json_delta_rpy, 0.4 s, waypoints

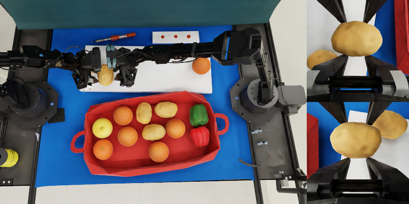R 102 120 80, -4 66 -75, 99 10 3, 34. L 91 190 89, 8 -43 -90, -99 -10 -4, 35. Camera -300 -30 977, 30 -1 -95, -2 -100 0

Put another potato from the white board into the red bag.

{"right": {"position": {"x": -0.2, "y": 3.4, "z": 20.4}, "rotation": {"roll": 1.0, "pitch": -0.1, "yaw": -0.3}}, "left": {"position": {"x": 0.1, "y": -6.5, "z": 17.9}, "rotation": {"roll": -1.5, "pitch": -0.4, "yaw": -0.1}, "grip": 0.54}}
